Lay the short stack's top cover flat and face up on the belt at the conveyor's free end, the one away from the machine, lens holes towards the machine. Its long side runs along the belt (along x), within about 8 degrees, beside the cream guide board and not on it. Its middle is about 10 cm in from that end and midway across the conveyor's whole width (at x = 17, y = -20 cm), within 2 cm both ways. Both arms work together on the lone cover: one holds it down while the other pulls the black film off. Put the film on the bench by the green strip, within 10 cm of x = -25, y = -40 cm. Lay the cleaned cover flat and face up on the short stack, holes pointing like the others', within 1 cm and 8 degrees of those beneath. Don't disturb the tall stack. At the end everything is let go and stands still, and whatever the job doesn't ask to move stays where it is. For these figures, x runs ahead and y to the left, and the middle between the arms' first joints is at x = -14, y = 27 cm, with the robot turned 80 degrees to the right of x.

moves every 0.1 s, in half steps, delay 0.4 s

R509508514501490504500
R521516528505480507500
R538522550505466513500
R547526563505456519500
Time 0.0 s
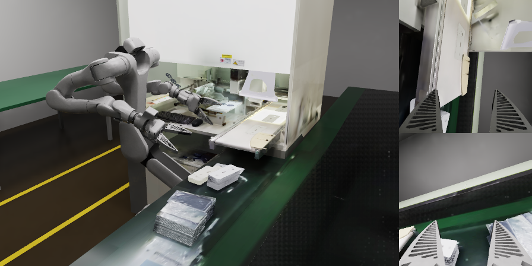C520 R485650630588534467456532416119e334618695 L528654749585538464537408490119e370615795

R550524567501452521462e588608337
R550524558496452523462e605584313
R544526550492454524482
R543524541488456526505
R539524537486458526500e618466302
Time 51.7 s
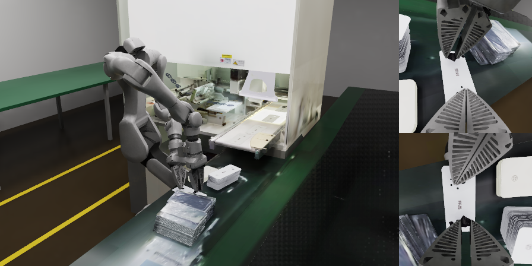C520 R500711633511599491568499573018e435576600 L478715645512571431421464450000e457653788

hold
hold
hold
hold
R525500486 L498496501
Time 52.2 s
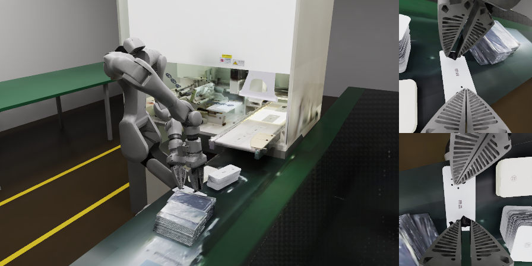C520 R499711633510599491568499573018e435576600 L478715645512571431421464450000e456653788

R548498474 L498490501
R592498459 L503470514494492502500
R614500451 L510448522487484505500
R626504453497500497500 L520436552478472510500
R624508460496498495500e567550548 L531428578473464514500
R626516470496498495500e569564560 L529434594473460519500
R618526469492498496500 L526440599473460519500
R589534488492498496500 L527442601475460518500
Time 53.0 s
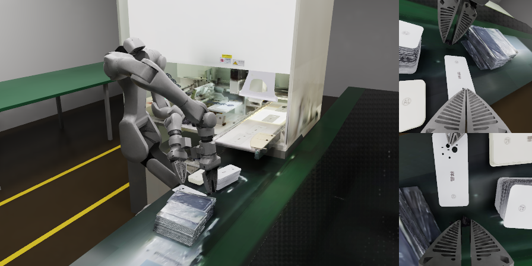C520 R518709623511599491569500573018e444578605 L481707649516567428426460446000e451652794

R560538505494498496500 L527444601475460518500
R527530509 L531446601473458519500
R509520507 L532448603474458521500
R503510503500500500540 L535448604475458520500
R501504504502500499540 L538446603475458518500
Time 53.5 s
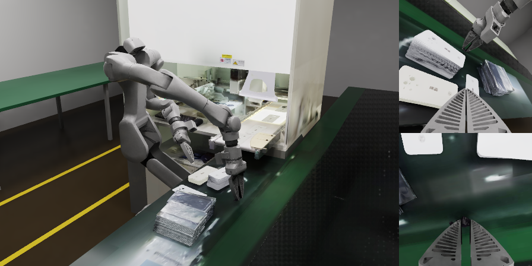C520 R546713615515598485568500573018e459590619 L493690673536553423455438436000e428643817

R502502506502498499540 L543446604474456516500
R503502503500498500528 L546448607474456516500
R503490503499500498517 L547448608474456516500
R503482503499500498506 L549450608474456516500e421448478
R496454500500500500500 L549450610474454516500e427456470
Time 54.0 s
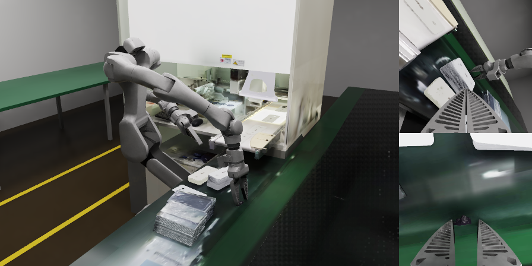C520 R548716616516598485568500573059e461594622 L505676700556543429489419442000e404627827

R488436502503498501500 L553448613474454516500
R456422514503500503500 L553452615476454515540
R426416525503504507500 L553452613478456515540
R406432533502506510500e440452443 L542462589481464511540
R396452537502506510500e438470448 L532470563486474507540e476504464
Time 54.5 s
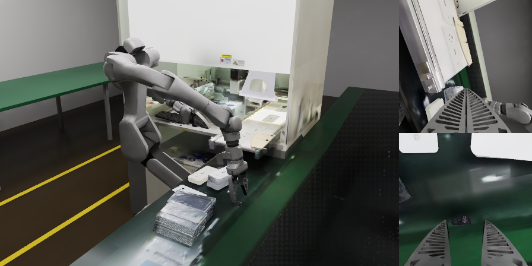C520 R546711617515598485567501574080e459590619 L517663727575537445520409465000e385614824

R385482541503506509500 L517484534493486503540
R386494543505506509500 L510490515497494499540
R386512543507504508500 L504494505499498498540
R388524542508502505500 L503494503499500498529
R393544540510498505500 L503496501499500498513
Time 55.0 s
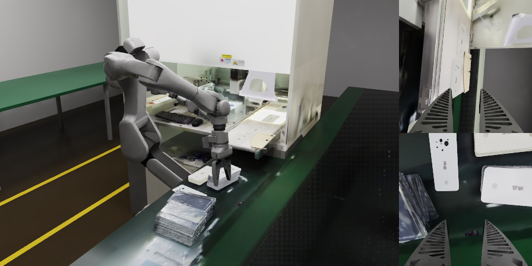C520 R524697626506599487569505572080e448578607 L526655748584539462537408488069e377611817

R402558541514496503500 L503496501
R428558529511494502500
R449550519511494500500 Le495504487
R476528509506496498500 Le495504487
R489510504
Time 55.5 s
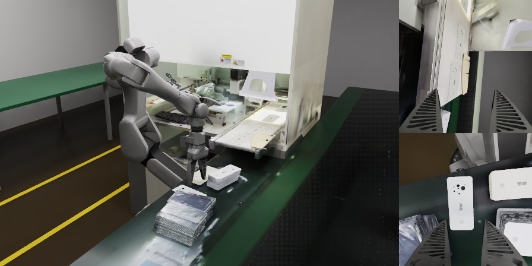C520 R495703637500600495569504573080e434578600 L527654749585538463537408489118e377611816

hold
hold
hold
hold
hold
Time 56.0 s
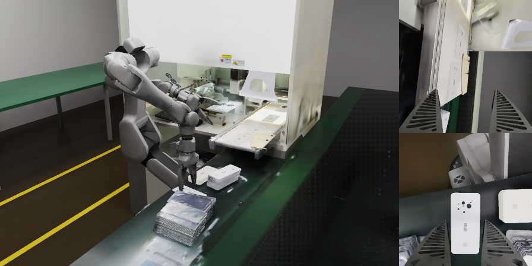C520 R486711641500600500566500575080e428581598 L527654749585538463537407490118e376612814

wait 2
Re518476504
Re535450508
R516490498e546438515
R512492493e547436519
R504498492e550432524
R502498489e554428531
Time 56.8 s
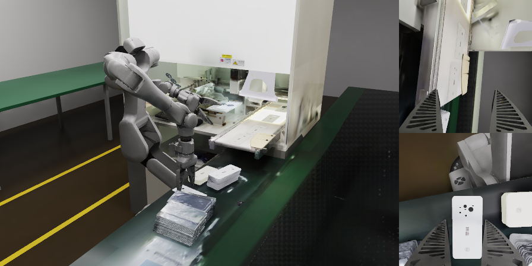C520 R484713641499600501566500575080e429579598 L527654749585538463537408489118e376612814

R503496486e556426537
R504496483e557426543
R504498483e559428549
R504498483e545444541
R504496483
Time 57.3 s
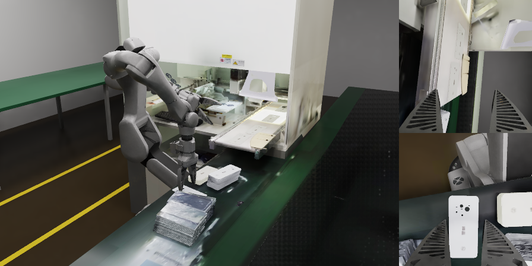C520 R486712643499600501566499575080e439567602 L527654749585538463537408489118e376612814

R500498487
R499500492
R499500496
hold
hold
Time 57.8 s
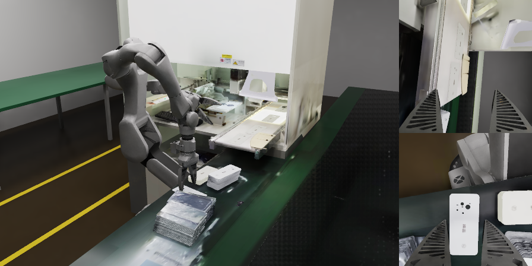C520 R486711641500600500565500576080e446558608 L527654749585538463537408489118e376612814

hold
hold
hold
hold
R499506498
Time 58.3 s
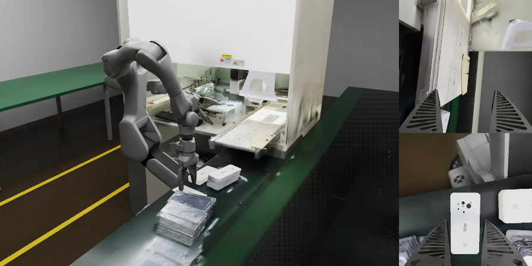C520 R486711641500600500566500575080e448556609 L527654749585538463537408489118e376612814

R499510498
R497514499
R497512499e485530482
R498512501e479536478
R496514501
R496514500501502502500
R500510500
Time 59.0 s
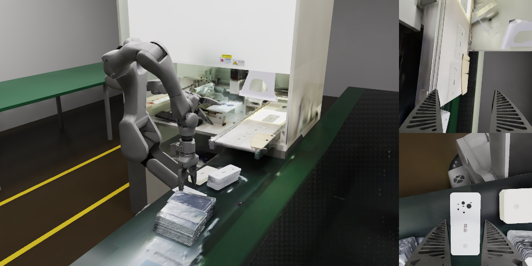C520 R487713640500600500566500575080e448557609 L527654749585538463537408489118e376612814

R498510501e487526488
R497512503e484530485
R494512500
R497508499
R500506500
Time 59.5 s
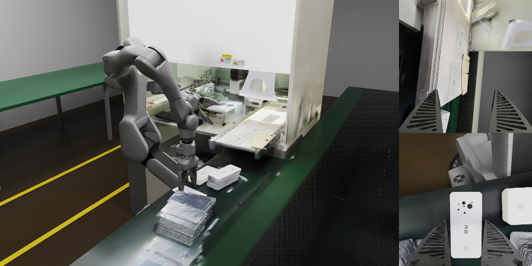C520 R487715640500600500566500575080e446562607 L527654749585538463537408489118e376612814

R501506502e488518492
R501504502e486520490
R496506500
R498504501
R500504500
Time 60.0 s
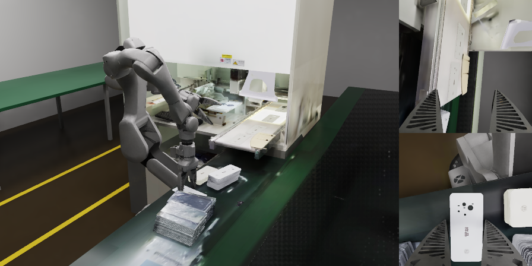C520 R486717640499600500566500575080e444566605 L527654749585538463537408489118e376612814

hold
R500504500e491516493
R501504502e489516493
R496506501
R498504501
R500500500
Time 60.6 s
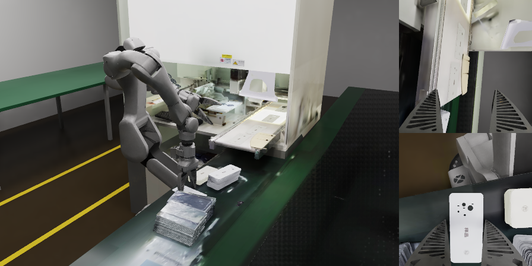C520 R486717640500600500567500575080e442568604 L527654749585538463537408489118e376612814

hold
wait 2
R500500500500500500476
R500500500500500500476
R497500499500500500495
hold
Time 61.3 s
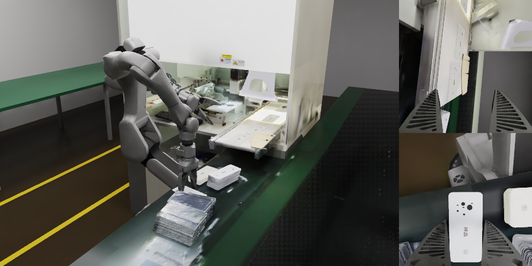C520 R486718640499600500567500575080e441570603 L527654749585538463537408489118e376612814

hold
hold
R498500501500500500507
hold
hold
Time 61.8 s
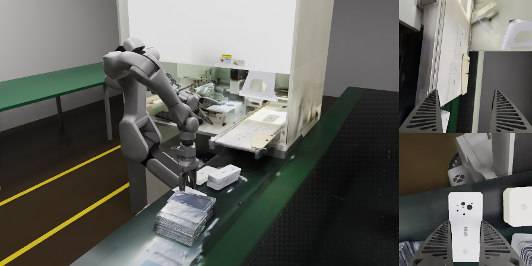C520 R487717640500600500567500575067e441570603 L527654749585538463537408489118e376612814

hold
R500496500
R500492500
R500484500
R502480499
R509468514503508503500
R516460526505514509500
R531440544508526510500
R533426554509536512500e511490507
R533430554507542506500
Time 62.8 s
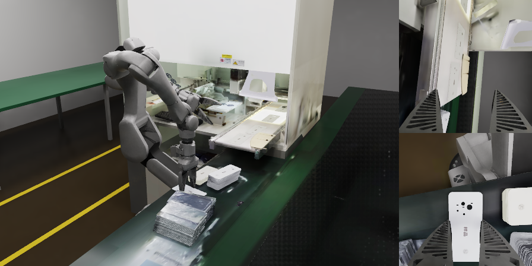C520 R486715641499600500567500574067e440568603 L527654749585538463537408489118e376612814

R525442550503546503500
R517454551503546501500
R516462548500546500500
R514474544499546498500
R512482543499546496500
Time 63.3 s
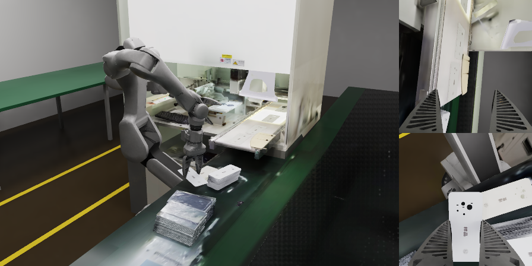C520 R491700653492599509586503551067e442566604 L527654749585538463537408489118e376612814

R507492540499546496500
R504500539497544497500
R503508535497544499500
R502514533497542499500
R504522528497540499500
